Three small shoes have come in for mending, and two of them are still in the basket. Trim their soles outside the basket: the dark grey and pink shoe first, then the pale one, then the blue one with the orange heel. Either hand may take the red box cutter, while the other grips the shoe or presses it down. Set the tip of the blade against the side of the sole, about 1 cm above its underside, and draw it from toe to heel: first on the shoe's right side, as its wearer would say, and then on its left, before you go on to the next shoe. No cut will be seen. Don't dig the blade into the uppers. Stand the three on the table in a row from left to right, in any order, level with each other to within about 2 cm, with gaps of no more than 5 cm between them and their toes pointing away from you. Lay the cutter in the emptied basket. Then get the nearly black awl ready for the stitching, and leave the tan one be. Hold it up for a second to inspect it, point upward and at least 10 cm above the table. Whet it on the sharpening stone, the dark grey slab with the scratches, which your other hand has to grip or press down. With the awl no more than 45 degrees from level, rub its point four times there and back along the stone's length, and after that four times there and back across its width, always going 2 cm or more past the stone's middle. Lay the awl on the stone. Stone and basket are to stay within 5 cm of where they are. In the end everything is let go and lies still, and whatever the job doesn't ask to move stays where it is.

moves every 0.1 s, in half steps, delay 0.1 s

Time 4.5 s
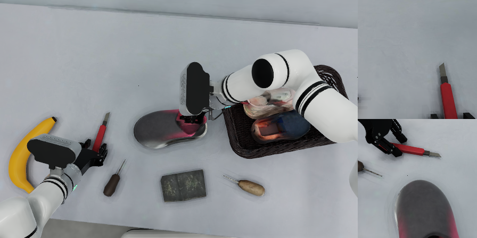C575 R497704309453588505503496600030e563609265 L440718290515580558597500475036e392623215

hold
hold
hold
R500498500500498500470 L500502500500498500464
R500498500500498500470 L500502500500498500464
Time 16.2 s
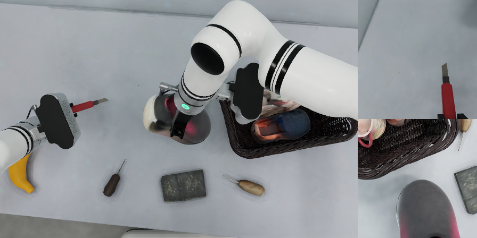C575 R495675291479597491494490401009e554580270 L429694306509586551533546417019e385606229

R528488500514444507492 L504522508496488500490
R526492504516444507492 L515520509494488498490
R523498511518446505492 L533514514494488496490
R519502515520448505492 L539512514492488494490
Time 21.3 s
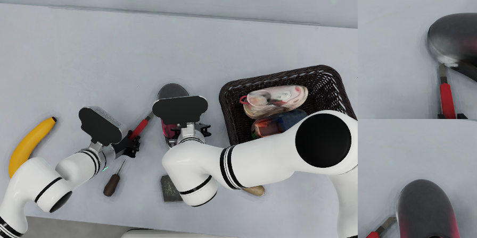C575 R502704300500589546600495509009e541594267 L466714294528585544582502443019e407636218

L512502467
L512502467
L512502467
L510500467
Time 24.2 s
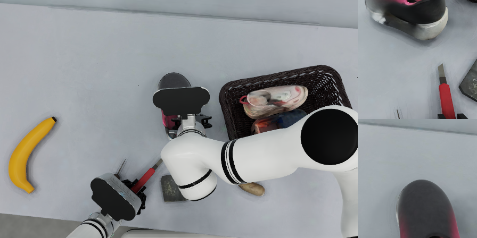C575 R502698307502586551600496503009e541592268 L470712263526584547574513434019e409634190

R515492611516524499492e481540487 L482490495517528523490
R510492602506522500492e477540483 L489486511520534529490
R527494581500516502492 L499482520519530523490
R538492566498510504492 L501486520515526517490
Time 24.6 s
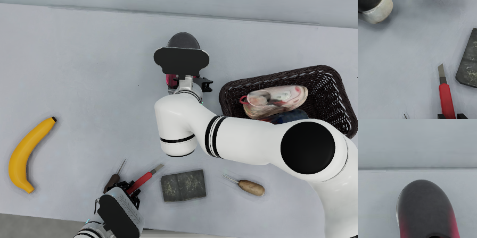C575 R505696329510581557599495489009e537598266 L467709263523582552555533423019e406632188

R543494552496506504492 L501490516511518513490
R547492547 L501492514509512510490
R542500536500502504492 L503494510506510508490
R536502530 L500494508506510506490
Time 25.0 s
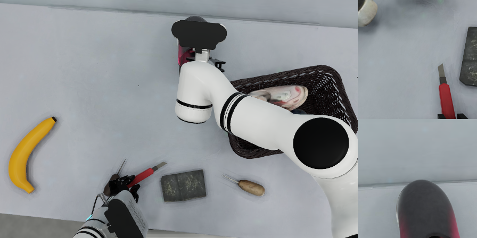C575 R512694340510582556599497486009e541599266 L468707266522580556542544420019e405632191

R531510524 L498494508506510508490
R525518519500502502492 L496494506507512510490
R514524507 L498494504504510508490
R506524500 L498496504504508506490
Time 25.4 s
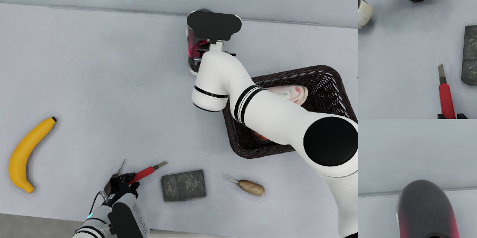C575 R518696345509582556599499486009e543601267 L468706267522579557533549419019e404632192

R500522498 L498496502504506504490
R500520498 L498498500504504504490
R500516498 L496500500
R502512498 L498500500500502502490
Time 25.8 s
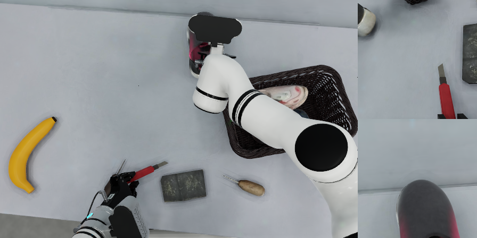C575 R518700345509582556599499486009e542604265 L467705268522578559529552420019e403632193

R502512498 L498498500502504502490
R502512498
R500508498
hold
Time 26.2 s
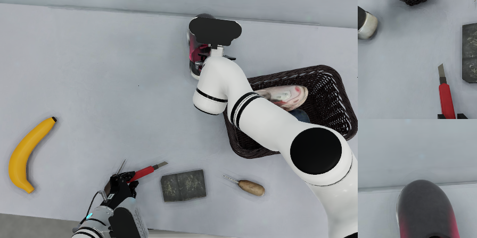C575 R518702345509582556599499486009e541606264 L467705268523577559527553420019e403631193

hold
hold
R500502500500498502516
R500500500500500502516
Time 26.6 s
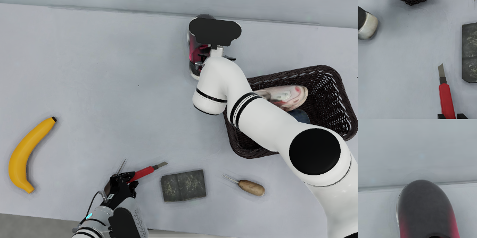C575 R518702345508582556599500486011e542605265 L467705268523577559527553420019e403631193

R504488492500500500512
R499476482
R500452470498504500500
R505434458498510500500
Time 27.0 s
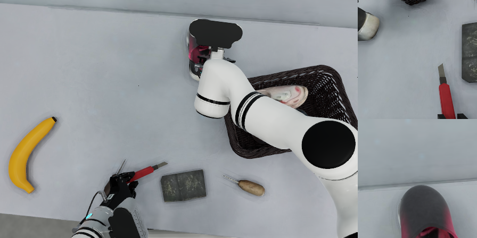C575 R518699341509583556599500484023e545602266 L467705268523577559527553420019e403631193

R519436457494526504500
R530448458490540509500
R538462462487550513500
R540470462487556515500
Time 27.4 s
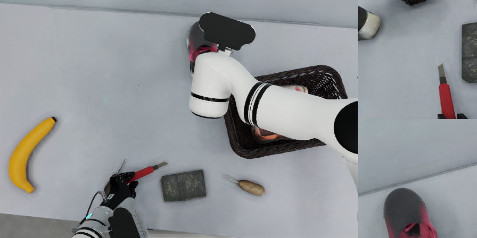C575 R522688332517587547592503461023e549592269 L467705268523577559527553420019e403631193

R544478463485558513500
R542484463485556513500
R544492463485560515500
R544498463483558517500
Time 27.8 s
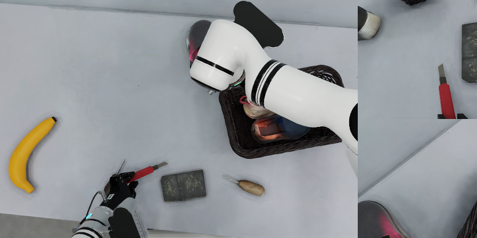C575 R530685323523593528567506426023e550589270 L467705268523577559527553420019e403631193

R548510461483558517500
R552518459483558515500
R546514461485550513500
R538504470489542511500
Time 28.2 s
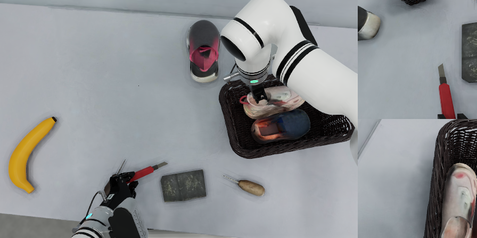C575 R539687315519598507531501405023e555590270 L467705268523577559527553420019e403631193

R527500480492530506500
R519498487494520504500
R508498494498510502500
R506500500
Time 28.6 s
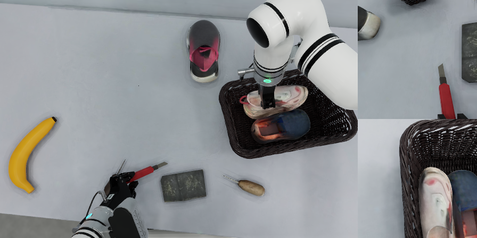C575 R543687311515599498512496401023e558591270 L467705268523577559527553420019e403631193

hold
hold
R504516500502498496500
R506532500503496490500
R504546496503496488500
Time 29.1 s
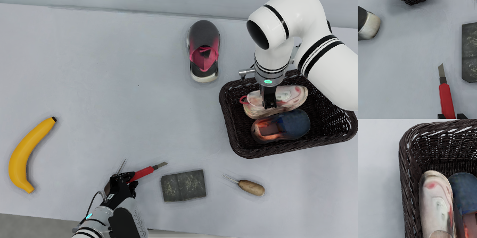C575 R544689311517598499512497401023e558592270 L467705268523577559527553420019e403631193

R504554496503494490500
R504548496502496494500
R506538496
R506528500
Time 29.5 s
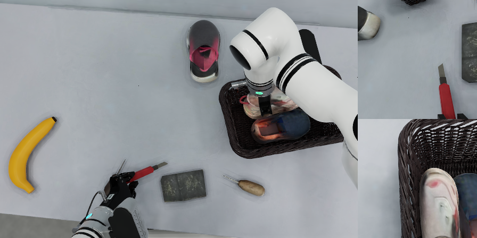C575 R545698311523597502514498401023e554597269 L467705268523577559527553420019e403631193

R506522498
R504516498
R504514500
R504512500
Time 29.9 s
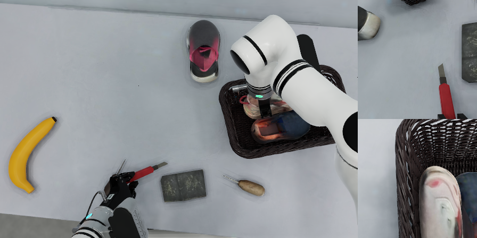C575 R546702311523597502514498401023e552600268 L467705268523577559527553420019e403631193

R504510500
R502506500
hold
hold
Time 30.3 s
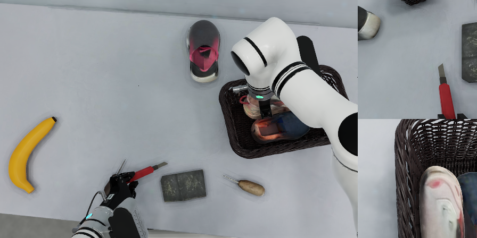C575 R547703311523597502514498401023e553601268 L467705268523577559527553420019e403631193

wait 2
R501492490504500504500
R503484480506498508500
R512466465511494509500
R513454453517496509500
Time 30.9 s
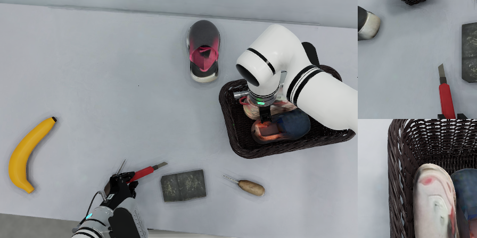C575 R546701307519598506514503401023e562597268 L467705268523577559527553420019e403631193

R511456451517494509500
R510460459514494507500
R505476476508496506500
R501490490502498504500
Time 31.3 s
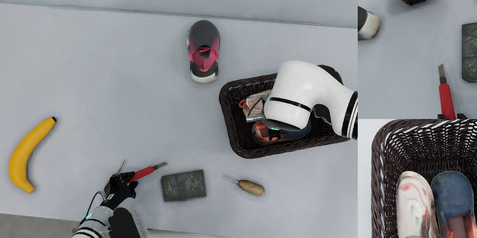C575 R547693299513598516516514402023e578589266 L467705268523577559527553420019e403631193

R501510514494502500500
R498526532486504499500
R495534542484506499500
R492536541482506497500
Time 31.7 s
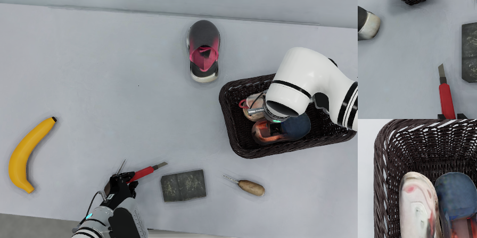C575 R547696302513599510516508402023e576591267 L467705268523577559527553420019e403631193

R494528532486506497500
R489524525490504501500
R491524513492502502500
R500500500500500500500
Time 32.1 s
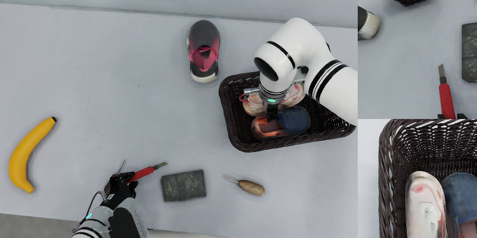C575 R548698308516599503514501401022e566595268 L467705268523577559527553420019e403631193

R500500500
hold
hold
hold
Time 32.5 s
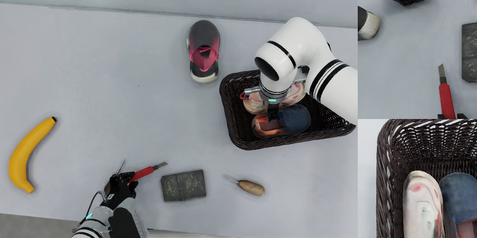C575 R548698308516599503514501401023e566595268 L467705268523577559527553420019e403631193

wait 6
R498484500
R494470498
R496452496
R500442492
R520456473500498502524
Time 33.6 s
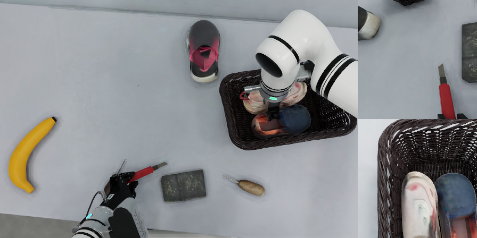C575 R547689306516599503514501401023e571590268 L467705268523577559527553420019e403631193

R539474452498498504524
R556488437496498504514
R560494432498498506500
R549512447
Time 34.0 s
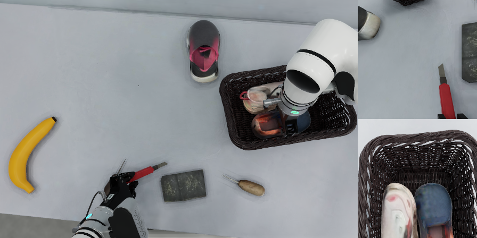C575 R554686296512599502516500401046e581585265 L467705268523577559527553420019e403631193

R538528466498500502500
R517540481
R510546491
R500540496
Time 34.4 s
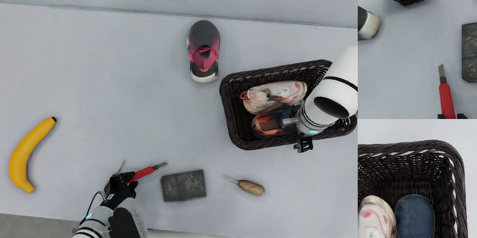C575 R560691290511599502516500401046e590586261 L467705268523577559527553420019e403631193

R498532496
R500524498
R500518498
R500516500
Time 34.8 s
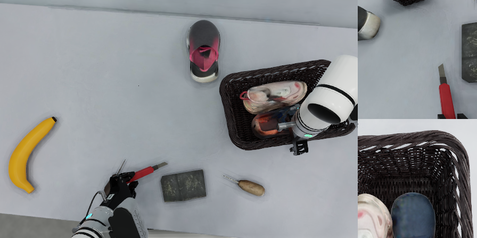C575 R560697290511599501516500401046e589590261 L467705268523577559527553420019e403631193

R500514500e502518496
R502510498e504514496
R502506496
hold
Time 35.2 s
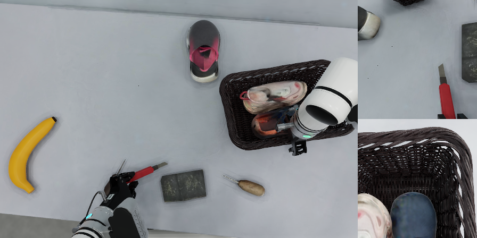C575 R560699290510599501516500401046e589592260 L467705268523577559527553420019e403631193

hold
hold
R500502500500500500467
R502502500500500500467
R502502500500500500479
